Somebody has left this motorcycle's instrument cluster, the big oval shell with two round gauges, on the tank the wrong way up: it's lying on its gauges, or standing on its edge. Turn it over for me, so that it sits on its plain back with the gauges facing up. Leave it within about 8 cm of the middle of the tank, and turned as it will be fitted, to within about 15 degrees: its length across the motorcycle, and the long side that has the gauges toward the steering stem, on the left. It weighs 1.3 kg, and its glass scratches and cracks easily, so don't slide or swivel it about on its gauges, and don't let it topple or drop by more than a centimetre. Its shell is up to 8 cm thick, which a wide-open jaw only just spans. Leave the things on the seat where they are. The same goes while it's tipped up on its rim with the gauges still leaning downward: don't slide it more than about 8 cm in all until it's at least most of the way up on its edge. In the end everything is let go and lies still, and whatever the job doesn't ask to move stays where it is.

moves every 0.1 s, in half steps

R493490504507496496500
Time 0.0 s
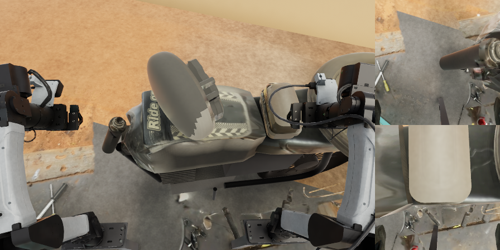C559 R585640344498587549600501502098 L410644339501589546600498501098

R483480508513494493500
R468458514528488487500
R454438513537484483500
R448426504543484483500
R449422500546488485500
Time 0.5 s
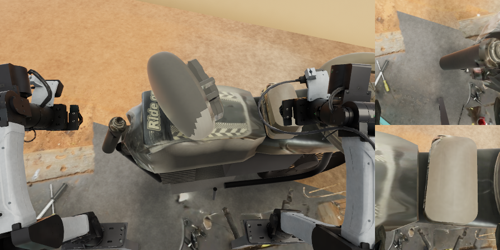C559 R577631348498575566599491513098 L410644339501589546600498501098

R450424496547490489500
R449422494546490493500
R449422486545490497500
R446422482546492501500
R445426476545492506500
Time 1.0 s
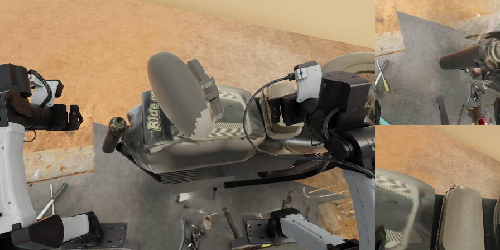C559 R562615347489549587596482522098 L410644339501589546600498501098

R446428472544492510500
R447440468541492515500
R446448466537492518500
R467466473524496515500
R463482474518496516500
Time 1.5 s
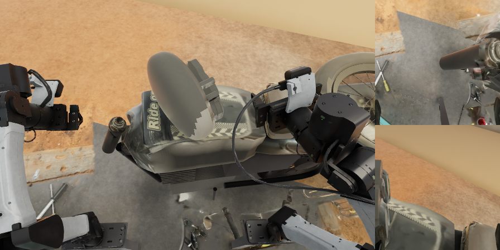C559 R548604340475523594594483529098 L410644339501589546600498501098

R450490471519492520500
R447494468517490521500
R453508466511494518500
R453518466509494519500
R448528465507494519500
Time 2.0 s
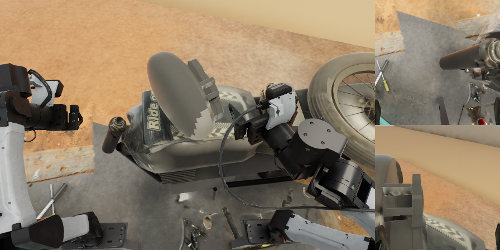C559 R534606333461510592591490540098 L410644339501589546600498501098

R470520476503498514500
R474526476500498510500
R470530470501496512500
R458542463501492512500
R475530473500498510500
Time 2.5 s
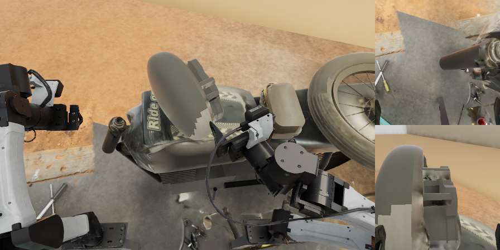C559 R523615327453507588588494547098 L410644339501589546600498501098

R479532472498498509500
R482530469498498511500
R480534468498496509500
R486530475500498508500
R491520480500500508500
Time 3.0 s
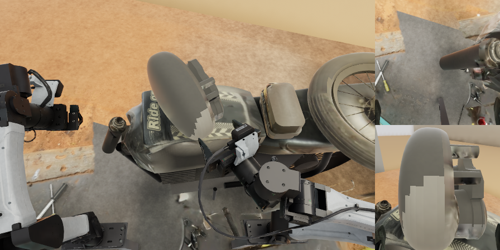C559 R517623321449506586586495551098 L410644339501589546600498501098

R496516483500500508500
R498510484498500509500
R499508486498500507500
R499504488498500509500
R499502488500500508500
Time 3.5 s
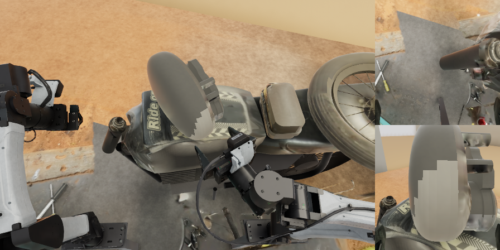C559 R515627318448506585585496553098 L410644339501589546600498501098

R499504488499498506500
R499504488499498506500
R502500491499500506500
R502496493499500506500
R505492497499502506500
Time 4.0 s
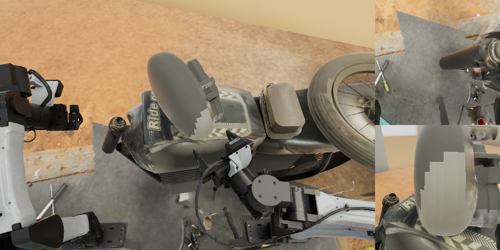C559 R514629316447506585584496553098 L410644339501589546600498501098

R505492497500500508500
R503492497500500508500
R503492497499500506500
R503494497
R503494497
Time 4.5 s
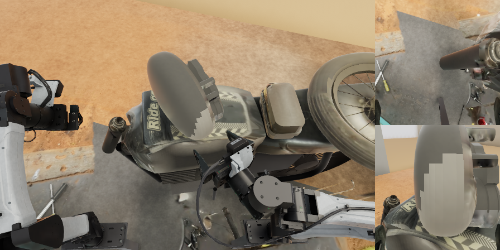C559 R515628316447505585585498553098 L410644339501589546600498501098

R502494500
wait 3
R497500505
R494502510
R491504514502500501500
R489506515
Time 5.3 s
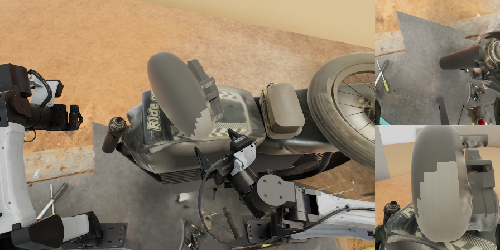C559 R515626317448502585585502552098 L410644339501589546600498501098

R488514511
R484516512503496495500
R484510512503496497500
R485508514505494495500
R483508514505494495500
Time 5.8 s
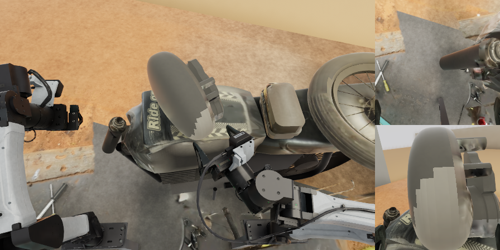C559 R514625320448499586586505552098 L410644339501589546600498501098

R483508514505494495500
R480510513504494493500
R480512513504494491500
R480512513502496491500
R481510515502496491500
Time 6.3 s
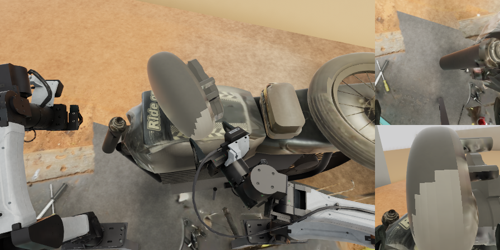C559 R512626323448499585585504552098 L410644339501589546600498501098

R481506515502496493500
R483498514503496497500
R483496514503496497500
R483496514503496495500
R483494516503496495500
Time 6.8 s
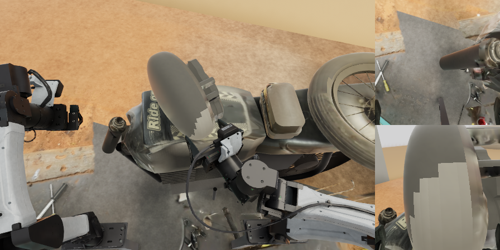C559 R509629326448501586586502552098 L410644339501589546600498501098

R485488516504494499500
R488482509504494501500
R488480509504494499500
R486482512504496499500
R483480514
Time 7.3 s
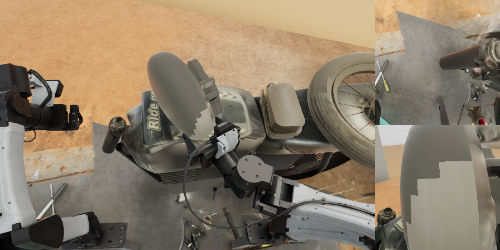C559 R508629328448501585585502552098 L410644339501589546600498501098

R483480514
R485478516504496501500
R487482515
R487486513504496499500
R484490512503496497500
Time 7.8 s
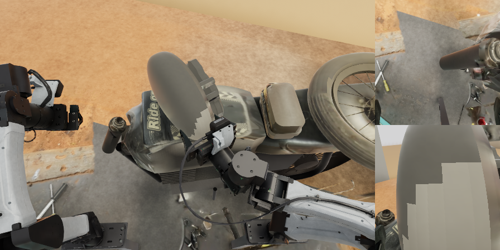C559 R506630331448501585585502552098 L410644339501589546600498501098

R484492512503496497500
R485490514
R488488511
R492488508
R493486506
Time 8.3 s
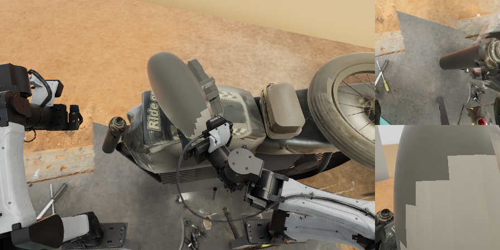C559 R504631332447502585585502553098 L410644339501589546600498501098

R495486503
R495486503
R495486503
R495486503
R496488501
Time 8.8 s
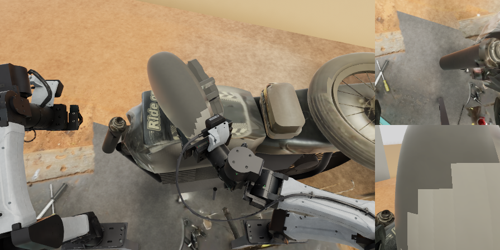C559 R503631333447501585585500553098 L410644339501589546600498501098

R498492500
R500496500
hold
hold
hold
R500500502500500498460
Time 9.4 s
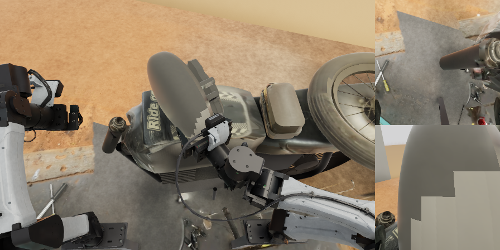C559 R503630333446501584584500554088 L410644339501589546600498501098

R500500502500500498460
R500500498500500498460
R497500497500500498460
R498500499500500498460
R500502500500500498460
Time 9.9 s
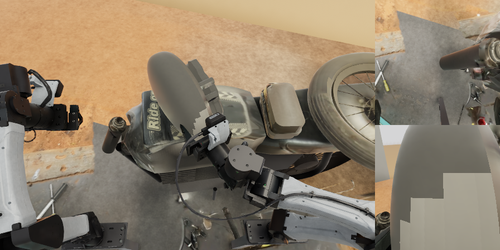C559 R503629333447501585585500553076 L410644339501589546600498501098

R509502502503500495490 L505498505505496495500
R517502504506500490490 L509496510508494490500
R534504504512500481490 L517494519516488480500
R548504505520500471490 L526490523522484470500
R561508506526504461490 L533484519524482463500
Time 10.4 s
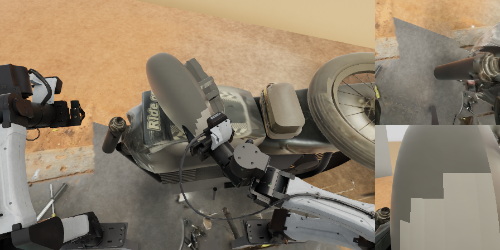C559 R505629333442502582581492557076 L411644343505585553599490506098

R570512510528508456490 L537480516523480459500
R573514513532512453490 L539478515523482457500
R572516518532516453490 L539478515522482454500
R568520517532516453490 L540478513521484452500
R563522516532516455490 L542476511521486452500
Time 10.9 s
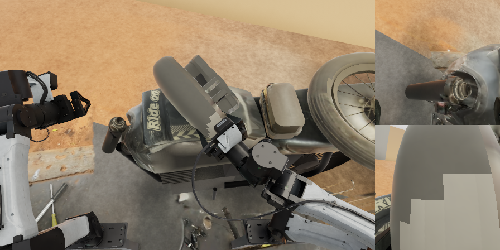C559 R514631333441502581574463556076 L417641348517572567593466514098

R557522515532516455490 L543474506519488450500
R553522514531516458490 L542474504518490448500
R548522511531516458490 L544472502516494447500
R544522510529516460490 L545472499514496447500
R537524508529518460490 L544470496514498447500
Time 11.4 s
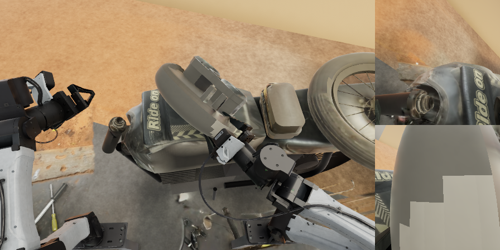C559 R517634332440502580562438548076 L424636351529557577580442513098

R533524509529518460490 L543472492512500446500
R526526506529520460490 L546472487510504446500
R519528504530520462490 L546472485507506445500
R517528504528522464490 L544472479505508445500
R516526506526522465490 L545472475503510446500
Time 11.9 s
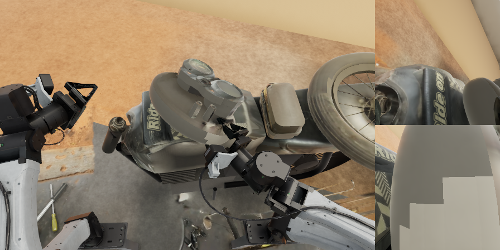C559 R515639330439503579538413532075 L432630351546536581556418504098

R516526508527522467490 L546474470501514446500
R516526508527522467490 L545476466500518449500
R519516510525520467490 L546480460498520449500
R523504511524518470490 L547480456496524450500
R528482514523514474490 L546484450492526450500
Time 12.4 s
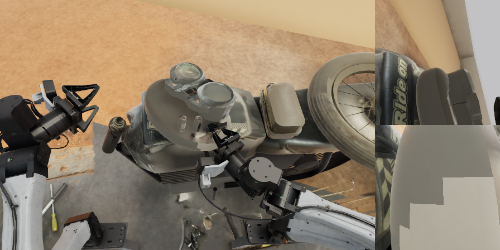C559 R513643328439504579514402516075 L440625346562516577530405495098

R533462517522512480490 L545488448489528453500
R533456517516512490490 L531494460488522466500
R535446516516512496490 L527496460487520472500
R535440516515512501490 L523498466490520478500
R535434516515510503490 L520498464493518479500
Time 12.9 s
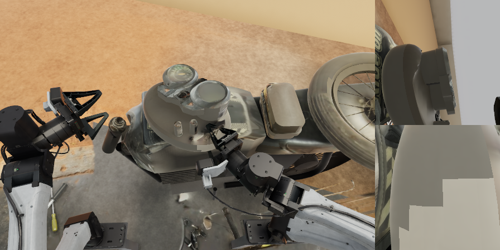C559 R513644329437509577498401510075 L446623339573506568511401497098

R534432514516510506490 L517500469493516481500
R534430512516512508490 L514502474492512485500
R531428511517512510490 L513502476493512487500
R533426510517512510490 L511502477493512489500
R533424510517512510490 L511502477493512489500
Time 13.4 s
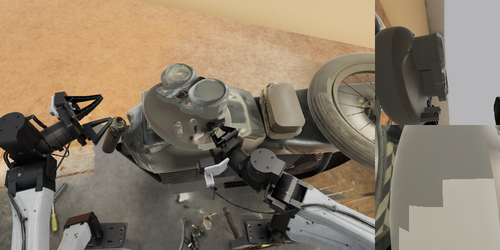C559 R514643329436511576493401509075 L449623335578501562502400499098

R531422511517512510490 L511502477496510491500
R531424509517512512490 L506502482496508493500
R531426509516512515490 L503502489497504497500
R531426509516512517490 L501502494
R531426507516514517490 L499502494
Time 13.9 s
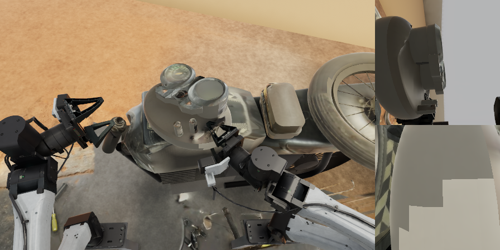C559 R514642330436512575491401509075 L450622333580500559499400500098

R529428508516514517490 L499504496
R529430508516514517490 L499502496
R526432506514512517490 L499504496
R521434501512508518490 L499502496
R513436495511502520490
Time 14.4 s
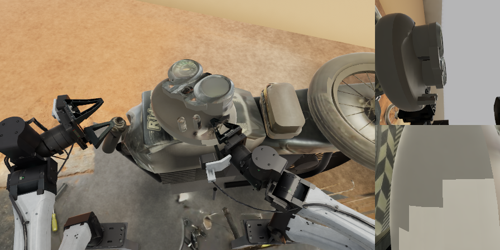C559 R517642332442512581489401507075 L450623333581500559499400500098

R503438487511496520490
R498440484509492519490
R497450486508492517490
R495468489505492511490
R492492492499492504490
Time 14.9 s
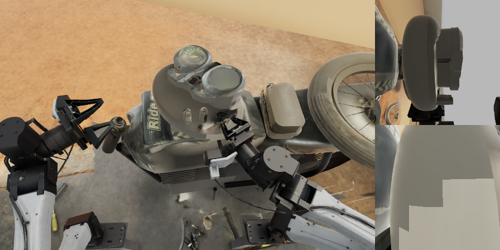C559 R519632332443501582499400500075 L450623332581500559499400500098

R489514497495494497490
R485524499495494495490
R488524501495496495490
R490522502495498495490
R495522503495500495490
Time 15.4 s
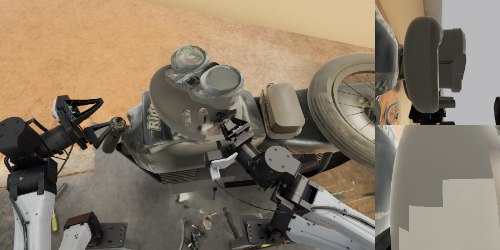C559 R518632331440501580499400501075 L450623332581500559499400500098

R495520505
R497516505
R499510502
R502506501
R502504501
R502504500
R501502504500496500490
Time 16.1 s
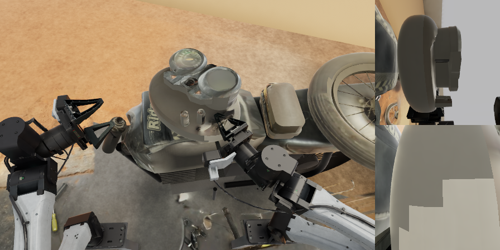C559 R518634331440503580498400502075 L450623332581500559499400500098

R500502508500490500490
R499496515500476500490
R494494518500466500490
R488488517500454500490
R478482511502444500490
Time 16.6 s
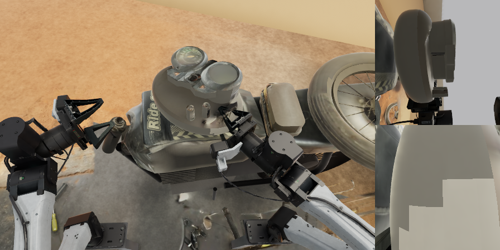C559 R521636338435506576497400505075 L450623332581500559499400500098

R472466503503434503490
R468444493508428508490
R468422487515426511490
R471414482517424512490
R475422481514424509490 L506502507500506500500
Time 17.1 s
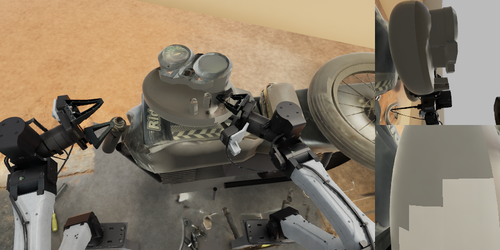C559 R520635347416507553497400509075 L450623332581500559499400500098

R479440482512426505490 L513502513500512500500
R482464484505434503490 L524500515502518500500
R486482483500444500490 L529502518500522500500
R490494486495454497490 L532500513500524500500
R495498489495466497490 L529492508504520501500
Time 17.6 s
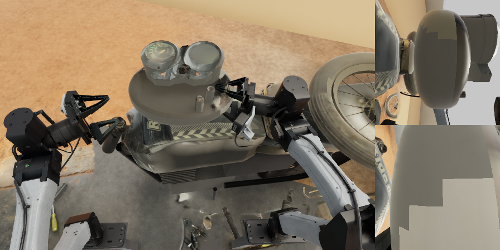C559 R518626348402500519500400502075 L452626337585501552498400504098

R500498498496470499490 L526484504506518501500
R501500504496474499490 L525478500509518502500
R500504510493472498490 L523478501508518500500
R500510510489478497490 L520476499511514502500
R500514510487482497490 L517476494509512502500
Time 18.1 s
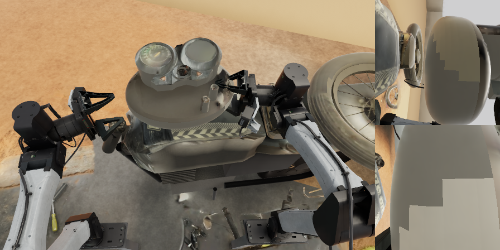C559 R518623348400499502501400497075 L454627339589500546498400504098

R501514512487484497490 L515476492509508502500
R501516512485490496490 L513474493509508502500
R501520512483496496490 L511476493509506502500
R503524512483500496490 L511476493509506502500
R501526514485502496490 L509482496506506501500
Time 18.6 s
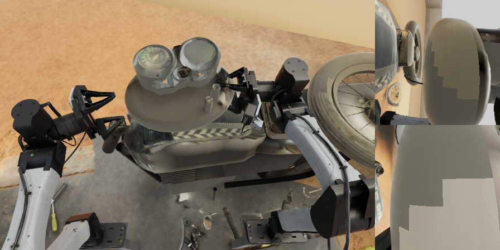C559 R518621348400499495501400497075 L455625338590500544499400503098

R502526516485504496490 L505488497
R500526518485504497490 L502494500
R500522516489504498490 L502496500
R501518514489504498490
R501514506489502498490
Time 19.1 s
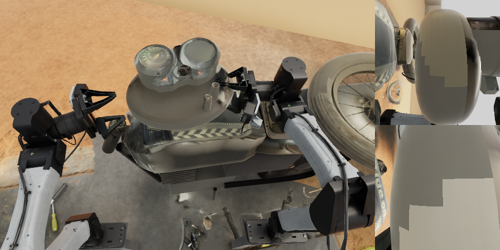C559 R518623350400500497500400500075 L456624338591499542499400501098

R500510502491500498490
R500508498
R499504496
R499500494
R500498492
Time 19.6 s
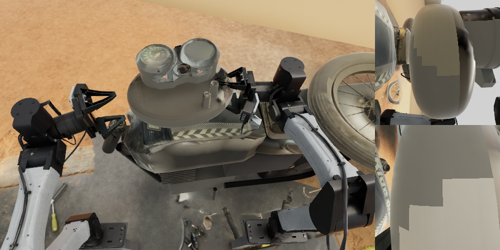C559 R518625351400501498499400504075 L456624338591499542499400501098

R500498492
R500498492
R500498492 L502496501502502501500
R500498492 L509492502502504501500
R501498494 L513490501504506501500
R501498496 L512490499504508501500
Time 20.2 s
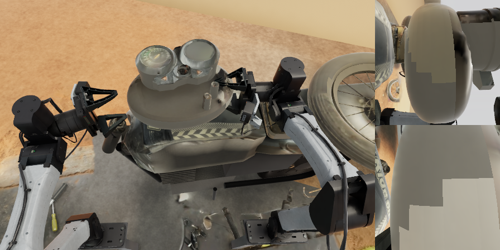C559 R518625350400501497499400504075 L458622338592499540499400500098

L512490499504508501500
L515492501502510501500
L516494500502510501500
L516498500502512501500
L516500500502512501500
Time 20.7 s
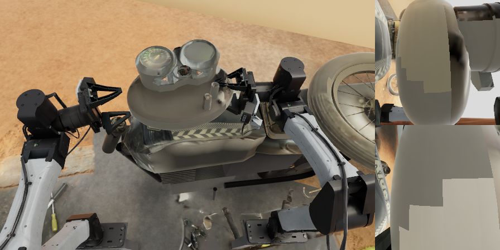C559 R518625350400501496499400504075 L461621339594499535499400500098

L514500499502510501500
L514500499502510501500
L515500501504510501500
L517500502504510501500
L517502502502510501500
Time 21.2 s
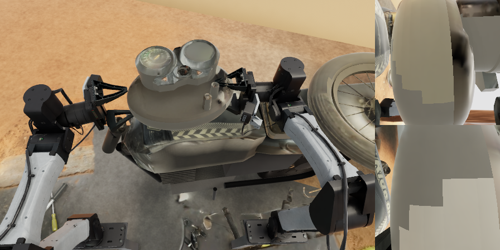C559 R518625350400501496499400504075 L464621340596499529499400500098

L513500501502508501500
L513500501502508501500
L515502501502510501500
L516502500502512501500
L516504500504512501500
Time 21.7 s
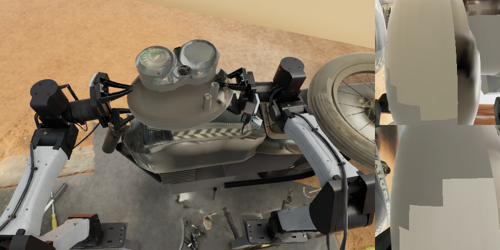C559 R518625350400501496499400504075 L467621341597499523499400501098

L514502499504510501500
L514502499504508501500
L516500498502510500500
L516502500504510499500
L516504500500510500500
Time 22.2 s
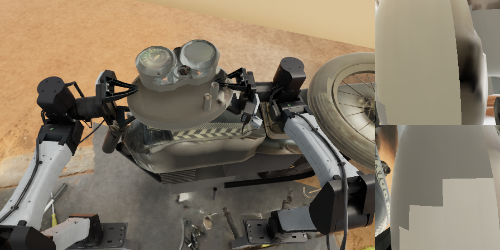C559 R518625350400501496499400504075 L470621341598498517499400498098

L513504501496508501500
L515504501498510500500
L514504499500510500500
L516506498500512500500
L516504498498510500500
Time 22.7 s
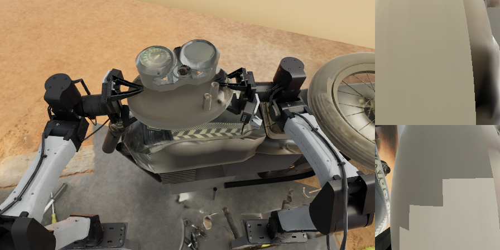C559 R518625350400501497499400504075 L473622341599498511498400499098

L514502499498508500500
L512506499498508500500
L512510499496508501500
L512514499496510501500
L514514499496510501500
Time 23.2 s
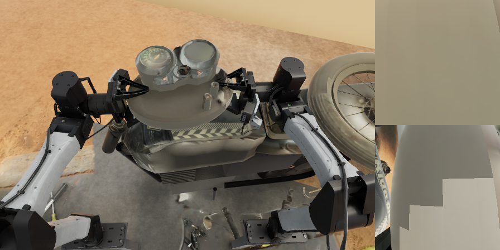C559 R518625350400501497499400504075 L476623341600499506499400501098

L512512499498508500500
L508508498
L503504497
L501504498
L502504500
hold
L500504500
hold
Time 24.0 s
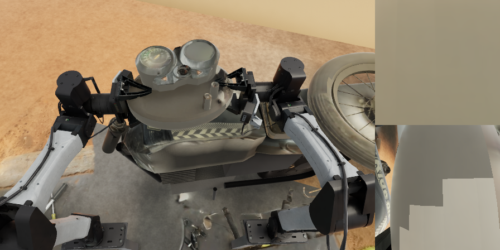C559 R518625350400501497499400504075 L477624341600499503499400501098

hold
hold
L500502500500500500460
L500502500500500500460
L500502500500500500460
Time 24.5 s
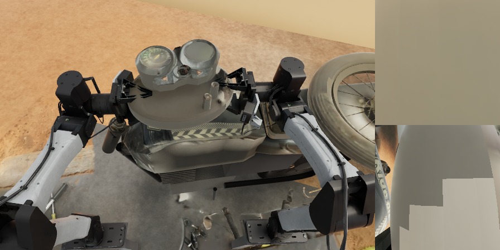C559 R518625350400501497499400504075 L477624341600499503499400501077

L500502500500500500460
L500502500500500500460
hold
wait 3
R500500500500500500523
R500500500500500500523
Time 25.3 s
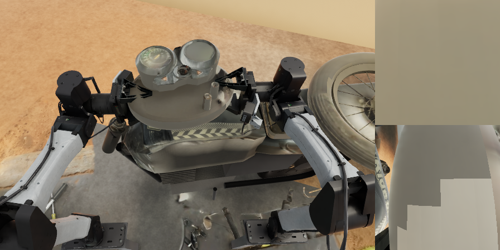C559 R519623350400500497500400502088 L477625341600499502499400502077

R500502500500500500519
R498516507
R498516509
R498516509
R498516509
R498516507
R498516509
R500516508
R500514508
R498514507
R499512504 L500496498
